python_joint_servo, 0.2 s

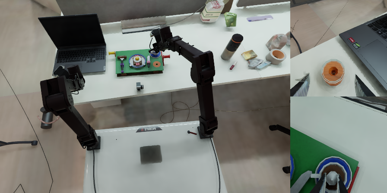R joints 17 128 107 -25 -3 -6, 567 -106 101, 62 28 -73, 42 -91 1, 16. L joints 10 101 46 18 -41 -27, 391 491 64, 45 74 -50, 85 -53 0, 65. Camera -198 31 886, 46 -3 -89, -10 -100 -2
right.servo_j([0.305, 2.229, 1.871, -0.432, -0.059, -0.102])
right.gripper.move(0.016)
left.servo_j([0.168, 1.771, 0.805, 0.307, -0.716, -0.468])
left.gripper.move(0.065)

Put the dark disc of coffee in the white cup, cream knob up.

right.servo_j([0.305, 2.238, 1.858, -0.415, -0.058, -0.109])
right.gripper.move(0.000)
left.gripper.move(0.066)
